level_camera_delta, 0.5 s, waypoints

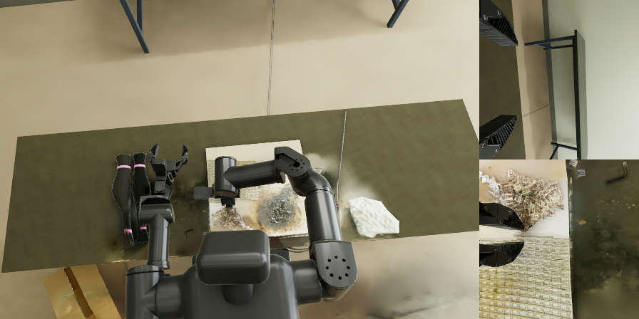R -64 1360 263, 0 100 0, -3 0 100, 20. L -316 1273 499, 3 28 96, 100 2 -4, 105. Camera 1411, -1 95 32, 100 2 0

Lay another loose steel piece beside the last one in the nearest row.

R463485443500457500501
